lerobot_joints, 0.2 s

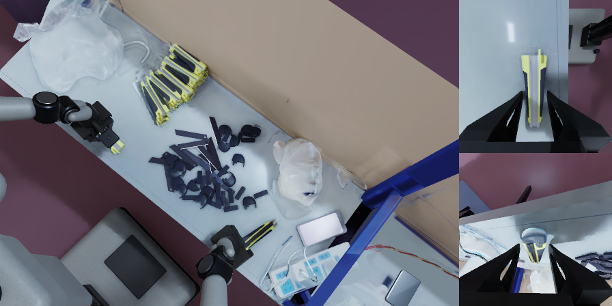R joints -58 59 -90 -102 -71 -10 -46, 397 -252 19, 36 -20 -91, 19 97 -14, 52. L joints -11 82 -34 -127 -5 23 -55, 339 262 18, 0 -23 -97, -100 0 0, 43. Camera 318 -282 1368, 17 17 -97, 71 -71 0
{"right_j1.pos": -58.0, "right_j2.pos": 58.7, "right_j3.pos": -89.7, "right_j4.pos": -102.0, "right_j5.pos": -70.8, "right_j6.pos": -9.7, "right_j7.pos": -46.2, "right_grip.pos": 57, "left_j1.pos": -10.7, "left_j2.pos": 82.2, "left_j3.pos": -34.0, "left_j4.pos": -127.1, "left_j5.pos": -5.0, "left_j6.pos": 22.5, "left_j7.pos": -54.7, "left_grip.pos": 48}

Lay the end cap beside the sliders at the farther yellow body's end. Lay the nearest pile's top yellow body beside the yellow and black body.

{"right_j1.pos": -59.6, "right_j2.pos": 59.8, "right_j3.pos": -89.8, "right_j4.pos": -103.6, "right_j5.pos": -69.7, "right_j6.pos": -10.1, "right_j7.pos": -46.9, "right_grip.pos": 58, "left_j1.pos": -12.1, "left_j2.pos": 84.1, "left_j3.pos": -34.0, "left_j4.pos": -128.8, "left_j5.pos": -3.2, "left_j6.pos": 23.0, "left_j7.pos": -54.8, "left_grip.pos": 50}
